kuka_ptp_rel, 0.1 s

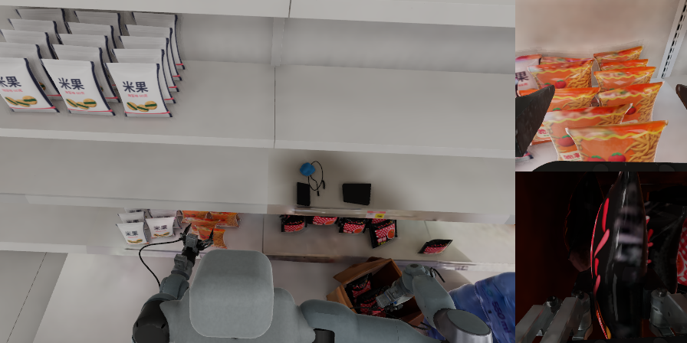R joints -33 -13 -50 92 -13 34 -42, 140 -590 248, -15 9 -98, 89 45 -10, 29. L joints 102 -73 -32 -129 -13 13 2, 413 199 385, 95 -17 -27, -18 -98 1, 101. Camera -82 -36 1602, 55 0 -84, 4 -100 2

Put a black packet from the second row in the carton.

R: PTP_REL {A1 -0.13, A2 0.62, A3 -0.18, A4 -0.48, A5 -0.28, A6 -0.29, A7 0.32}
R: GRIP(26.1)
